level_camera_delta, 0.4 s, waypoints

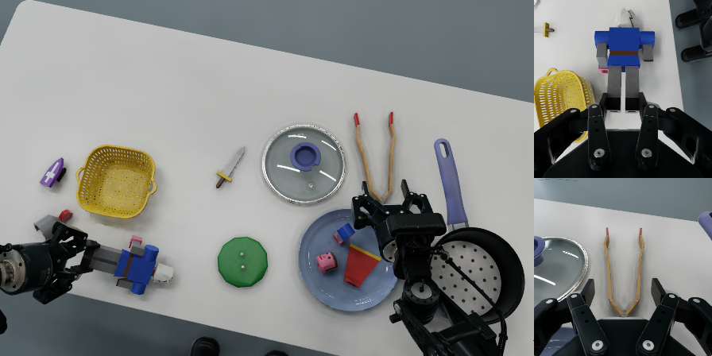R 225 945 260, -3 51 86, 100 -1 4, 73. L -318 909 117, 41 88 24, -34 39 -86, 43. Camera 992, 0 96 28, 100 0 0

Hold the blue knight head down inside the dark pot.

R500500500500500500501 L518422500504499523457
